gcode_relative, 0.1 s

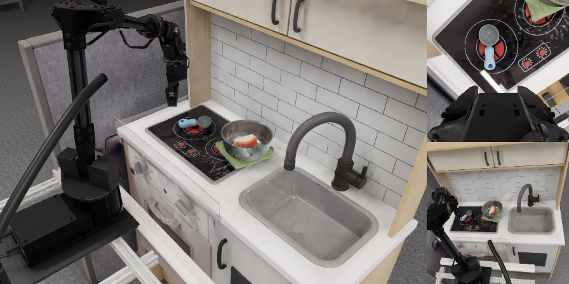R 282 147 171, -1 0 -100, -61 -79 1, 51. Camera -184 -579 658, 51 63 -59, 78 -63 0

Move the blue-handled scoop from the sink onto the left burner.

G91 G1 X0.3 Y-0.3 Z-1.1 A0.0 B0.0 C0.0 S52.0
